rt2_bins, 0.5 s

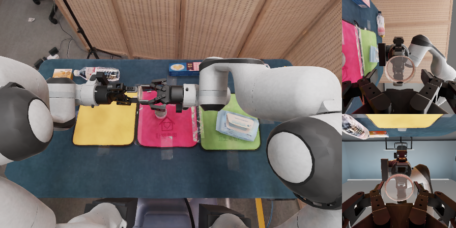R 487 130 207, -6 100 0, -100 -6 0, 55. L 479 153 209, 7 -100 0, 1 0 100, 85. Camera 167 -3 853, 36 3 -93, 8 -100 0

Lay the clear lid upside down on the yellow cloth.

0 128 127 128 128 129 128 154 128 128 128 128 128 128 0
